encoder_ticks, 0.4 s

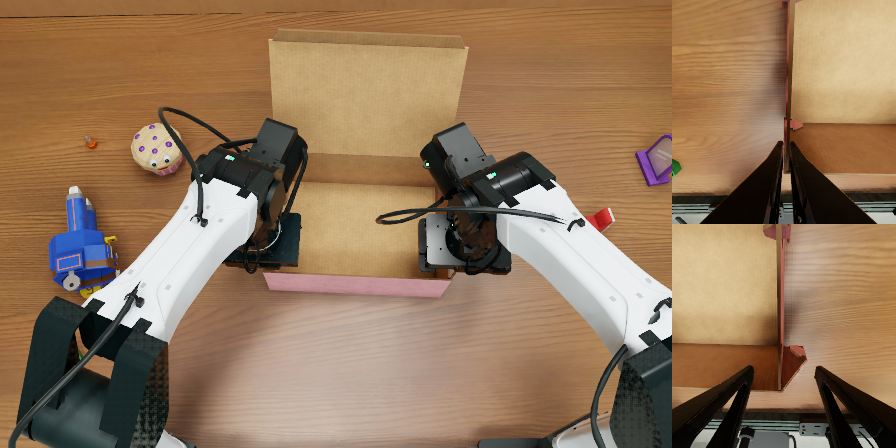R joints 25 95 68 -62 -2 27, 264 -127 105, 1 3 -100, -6 -100 -3, 61. L joints -23 99 71 -62 0 -19, 279 127 97, 0 0 -100, -8 -100 0, 5. Camera 23 42 902, 35 -1 -94, -3 -100 0
2333,3127,2819,1339,2030,2360,61,1784,3177,2852,1344,2047,1829,5

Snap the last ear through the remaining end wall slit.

2348,3135,2806,1348,2044,2380,62,1784,3177,2852,1344,2047,1829,0
